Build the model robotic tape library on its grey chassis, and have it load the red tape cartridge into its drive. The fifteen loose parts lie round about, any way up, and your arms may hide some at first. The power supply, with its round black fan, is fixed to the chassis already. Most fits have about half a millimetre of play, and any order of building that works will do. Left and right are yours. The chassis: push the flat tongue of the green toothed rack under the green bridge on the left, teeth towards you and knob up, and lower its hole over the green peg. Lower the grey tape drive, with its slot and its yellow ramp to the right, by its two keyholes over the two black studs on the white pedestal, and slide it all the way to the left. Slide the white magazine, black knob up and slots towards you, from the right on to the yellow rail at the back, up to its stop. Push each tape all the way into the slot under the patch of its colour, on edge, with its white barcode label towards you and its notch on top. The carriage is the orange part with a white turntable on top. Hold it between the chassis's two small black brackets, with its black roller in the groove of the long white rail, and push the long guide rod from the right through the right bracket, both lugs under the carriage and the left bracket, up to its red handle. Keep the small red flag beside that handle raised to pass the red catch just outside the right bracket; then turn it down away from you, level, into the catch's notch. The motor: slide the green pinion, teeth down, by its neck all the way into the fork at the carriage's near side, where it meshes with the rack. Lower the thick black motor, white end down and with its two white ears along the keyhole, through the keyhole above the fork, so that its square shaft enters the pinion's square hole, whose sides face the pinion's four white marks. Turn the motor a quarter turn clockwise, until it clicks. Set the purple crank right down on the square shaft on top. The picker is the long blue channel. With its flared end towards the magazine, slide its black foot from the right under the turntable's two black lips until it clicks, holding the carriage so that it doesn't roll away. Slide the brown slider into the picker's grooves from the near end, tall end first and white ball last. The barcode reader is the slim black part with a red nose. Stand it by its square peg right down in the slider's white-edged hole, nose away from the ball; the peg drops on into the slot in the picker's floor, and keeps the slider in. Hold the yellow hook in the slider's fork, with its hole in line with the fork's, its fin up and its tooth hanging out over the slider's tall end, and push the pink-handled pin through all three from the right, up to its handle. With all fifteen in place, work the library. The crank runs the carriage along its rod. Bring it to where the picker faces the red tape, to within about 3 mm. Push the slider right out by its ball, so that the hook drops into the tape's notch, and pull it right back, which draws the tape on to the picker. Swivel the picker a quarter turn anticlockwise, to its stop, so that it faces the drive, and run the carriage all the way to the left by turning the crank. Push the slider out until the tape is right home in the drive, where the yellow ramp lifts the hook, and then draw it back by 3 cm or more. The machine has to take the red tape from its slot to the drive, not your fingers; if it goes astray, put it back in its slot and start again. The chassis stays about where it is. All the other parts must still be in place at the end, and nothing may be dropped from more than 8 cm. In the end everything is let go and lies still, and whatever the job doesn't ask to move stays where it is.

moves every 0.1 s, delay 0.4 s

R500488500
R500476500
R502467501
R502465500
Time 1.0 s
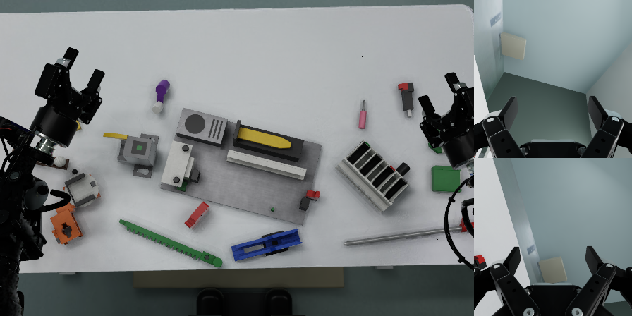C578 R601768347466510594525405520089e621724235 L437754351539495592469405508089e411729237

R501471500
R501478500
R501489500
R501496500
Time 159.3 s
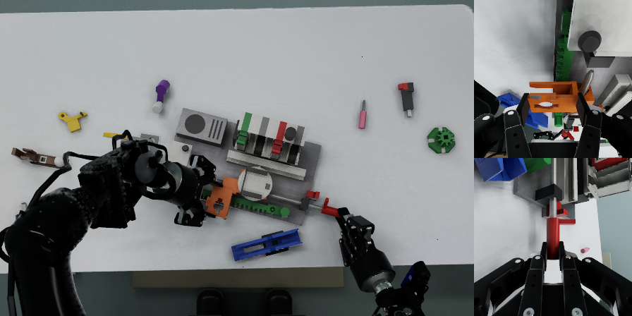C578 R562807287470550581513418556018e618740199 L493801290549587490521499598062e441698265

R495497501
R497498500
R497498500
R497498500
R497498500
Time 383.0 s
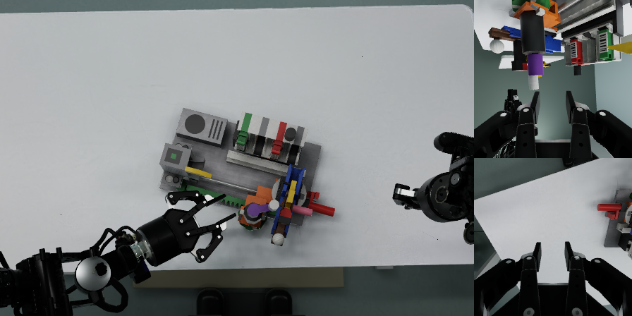C578 R588764287502600503403501525036e595651243 L505768282582530549449496586037e409704246

L509503503e504509500
L504500500e499506497
hold
hold
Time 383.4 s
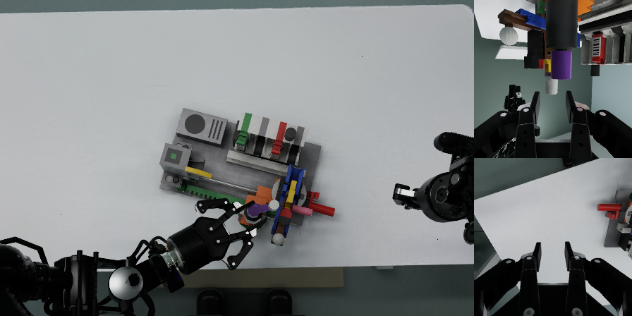C578 R588764287502600503403501525036e595651243 L516770281583527549449501586037e415712250

hold
hold
L505502502
L509503505
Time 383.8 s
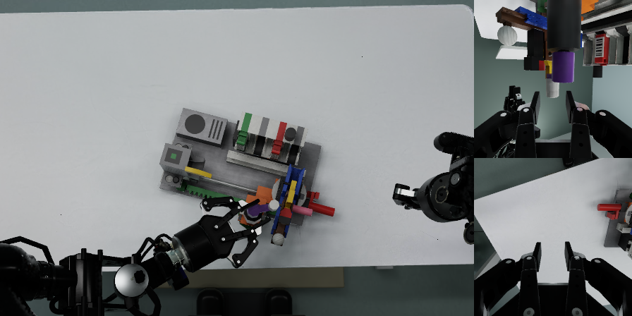C578 R588764287502600503403501525036e595651243 L517770281583526549449501586037e416714251

L511503505
L510502503
L508501502
L506501503e502508499
L506502504e502508498
L506503503
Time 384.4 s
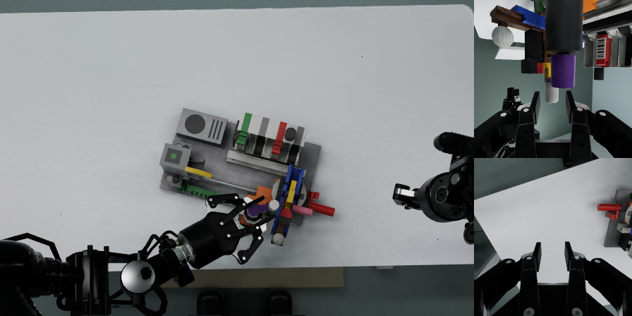C578 R588764287502600503403501525036e595651243 L520771283583527549449501586037e418716252

L506502502
L504501501500500499463
L502500500500500499463
L501500499500500500477
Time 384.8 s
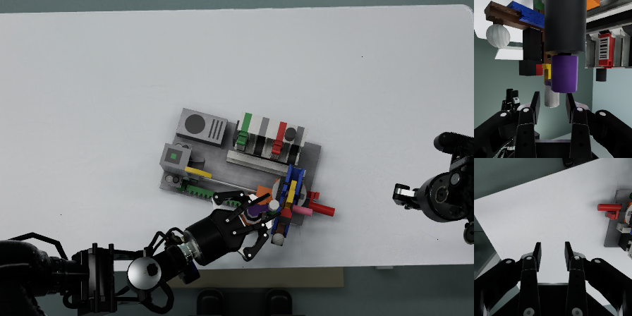C578 R588764287502600503403501525036e595651243 L522772284583526549449501586037e419718252

L501500499500500500481
L501500499500500500481
L501499499500500500481
hold
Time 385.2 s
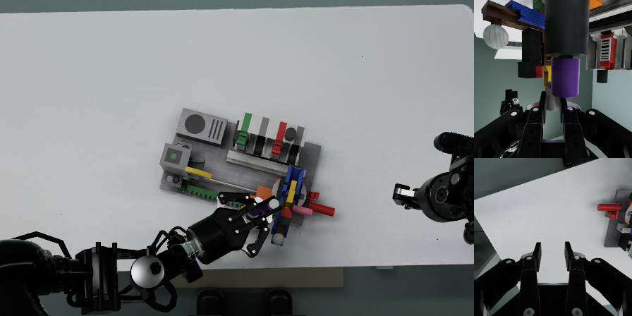C578 R588764287502600503403501525036e595651243 L523772285583526549449501586019e420718252

hold
hold
hold
L500500497
L500500494
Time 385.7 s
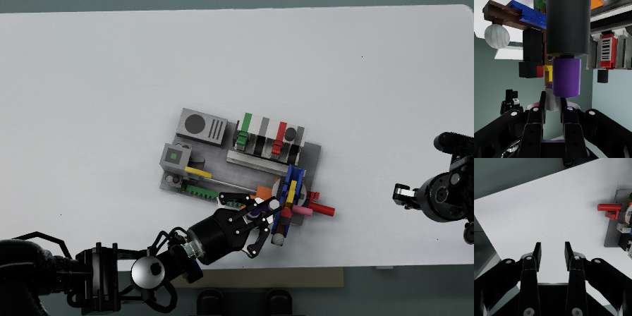C578 R588764287502600503403501525036e595651243 L523772284583526549449501586019e420719252

L496501490
L492501487
L487502488
L485502489e484502486
L482502491e482501483
L480502492
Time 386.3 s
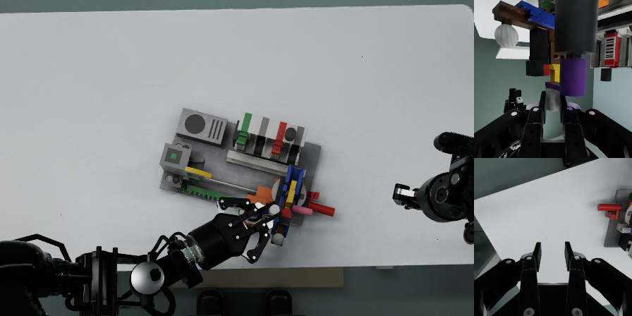C578 R588764287502600503403501525036e595651243 L522771281583526549449501586019e418719251

L478502494
L477502496
L476502500
L476502502
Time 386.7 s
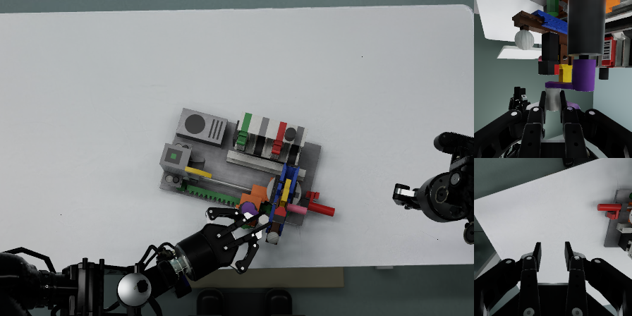C578 R588764287502600503403501525036e595651243 L516771277583526549449501586019e413718246

L475502505
L475502508
L476502511
L478501513
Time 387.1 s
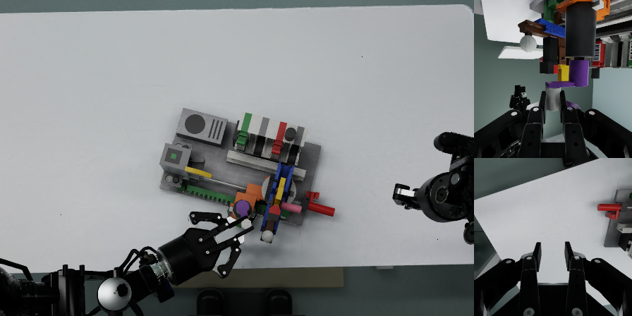C578 R588764287502600503403501525036e595651243 L508771275584526549449501586019e408715242

L485501510
L488502509
L489502509
L489502510
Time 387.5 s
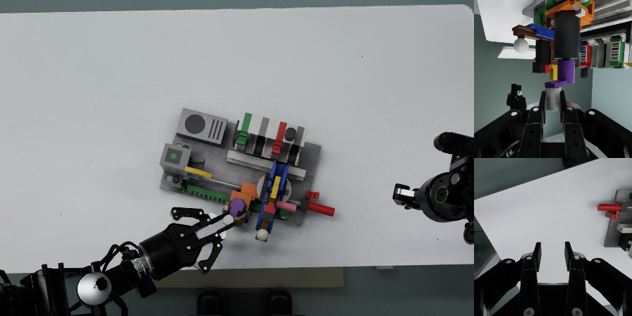C578 R588764287502600503403501525036e595651243 L500771278584526548450502586019e404711239

L491501509
L492502509
L492502509
L492502510
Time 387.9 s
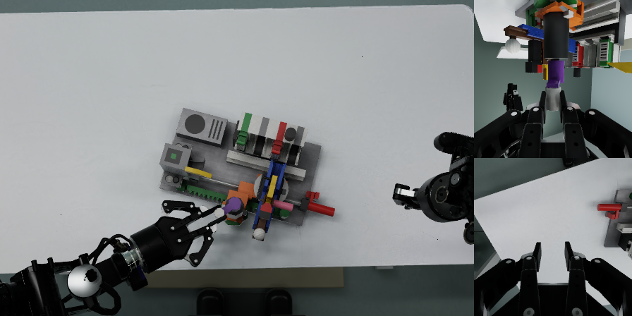C578 R588764287502600503403501525036e595651243 L497771281584525548450502586019e403709239

L492502510
L493502508
L495502505
L496502504
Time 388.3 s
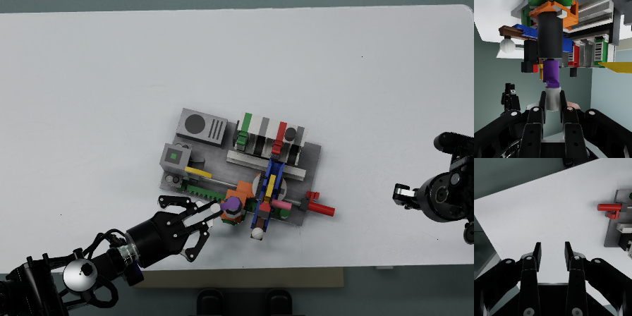C578 R588764287502600503403501525036e595651243 L495771283584525548450502586019e403708239

L497502503
L497502502
L497502502
L497502502
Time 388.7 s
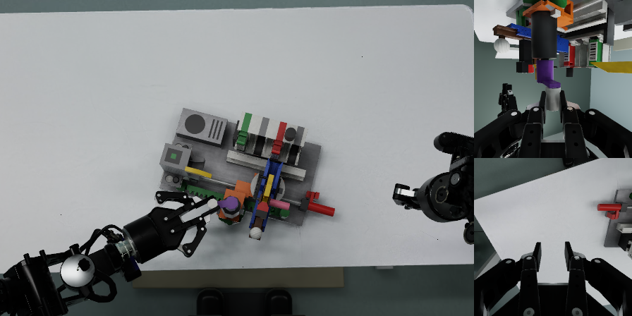C578 R588764287502600503403501525036e595651243 L494771285584525549449501586019e403708239

L498502502
L498501501
L499501501e498503496
hold
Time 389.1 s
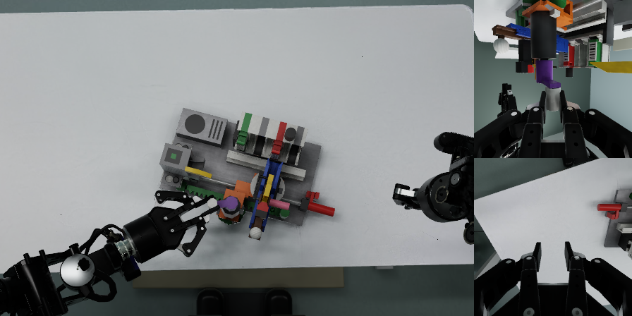C578 R588764287502600503403501525036e595651243 L494771285583525549449501586019e403708239

L499502498
L500501498
hold
hold
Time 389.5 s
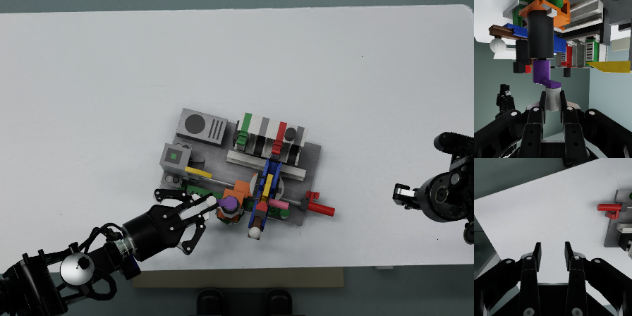C578 R588764287502600503403501525036e595651243 L494771286583526550448501586019e403708238

R495502499498504504500
R489504497496507507500
R482507496494512511500
R476510494493515514500
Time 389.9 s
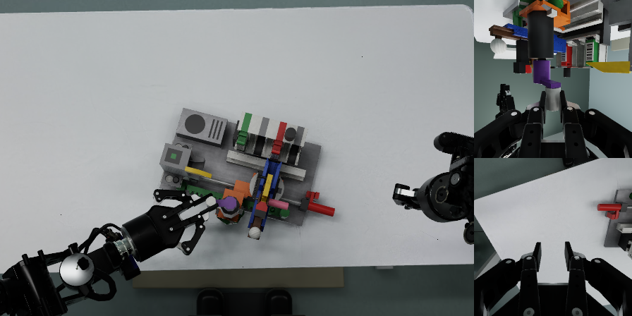C578 R588764287502600503403501525036e595651244 L494771286583526550448501586019e403709238

R474512493492517516500
R471512492491519517500
R472512492491519517500
R472512492492518517500
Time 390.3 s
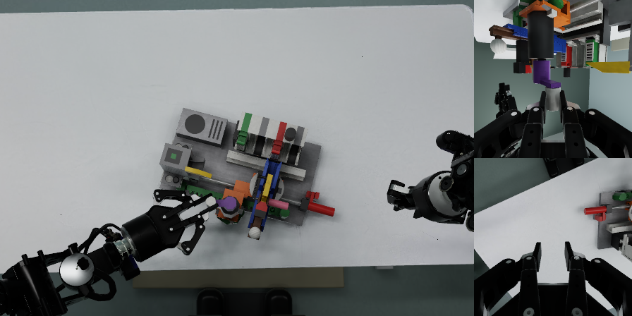C578 R581767285487599496410489541036e597654246 L494771286583526550448501586019e403709238

R472512492492519517500
R471512491491519518500
R471512490490519518500e520526504
R472512490490519517500e520528503
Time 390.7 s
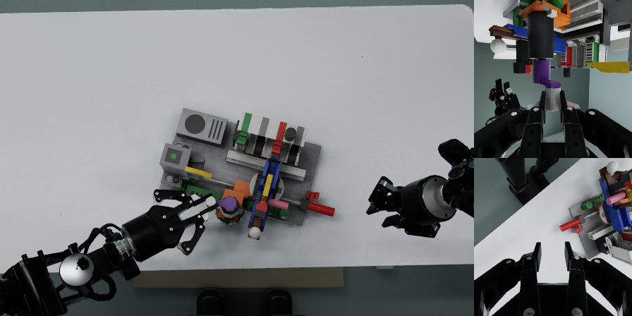C578 R569772281460591492429475566036e600661250 L493771286583526550448501586019e403709238

R472512490491519517500
R472512489490519518500
R472513489490519518500
R472513489490519517500
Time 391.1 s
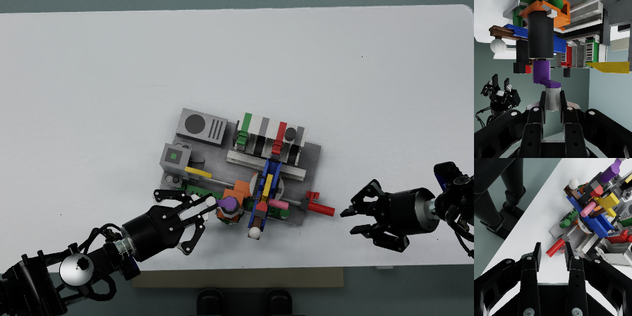C578 R556777278436577497458469585036e606671252 L493771286583526550448501586019e403709238

R472513488490519517500
R471513488490518518500e509547499
R472513487490517517500e507550497
R474513489490517516500
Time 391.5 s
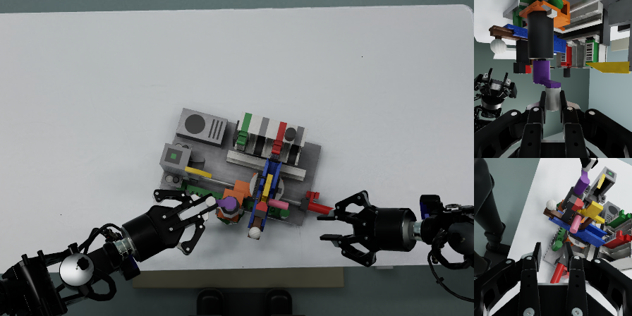C578 R543781275419558510493473596036e611685254 L493771286583526550448501586019e403709238

R476512489491515515500
R478511490492513513500
R482510492494510510500e503538485
R483508494495508508500e505533482
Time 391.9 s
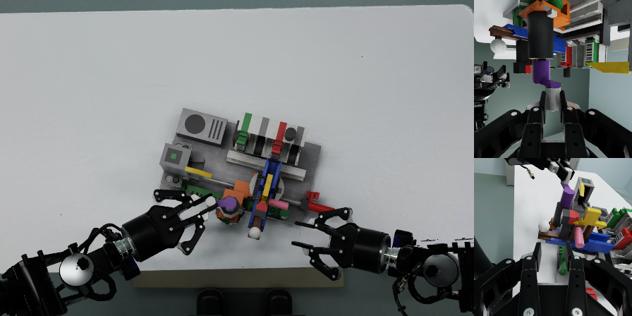C578 R531786272412538527524486596036e613702253 L493771286583526550448501586019e403709238

R487508499497505504500
R487506502
R492502503
R497501501e503504495
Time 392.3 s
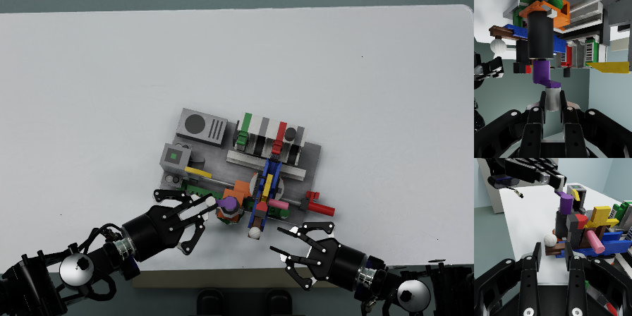C578 R522789270412526539540499592036e612717251 L493772286583526550448501586019e403709238

Re504503495
hold
hold
hold
